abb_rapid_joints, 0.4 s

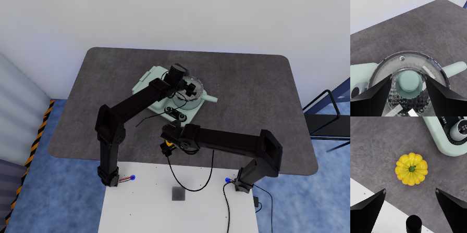R joints 68 93 65 -46 13 33, 164 0 98, 27 17 -95, 54 -84 0, 88. L joints -37 114 97 -22 1 0, 448 -46 180, 60 -47 -64, -62 -79 0, 55. Camera -124 -12 920, 46 3 -89, 3 -100 -1
T_ROB_R: MoveAbsJ [68.3,93.0,65.2,-46.3,12.6,33.2], vmax, fine, tool0;
T_ROB_R: g_MoveTo 87.8;
T_ROB_L: MoveAbsJ [-36.6,114.4,96.9,-21.6,0.9,-0.1], vmax, fine, tool0;
T_ROB_L: g_MoveTo 54.8;

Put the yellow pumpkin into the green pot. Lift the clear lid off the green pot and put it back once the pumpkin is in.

T_ROB_R: MoveAbsJ [67.8,95.9,68.0,-46.2,15.2,37.9], vmax, fine, tool0;
T_ROB_L: g_MoveTo 54.7;
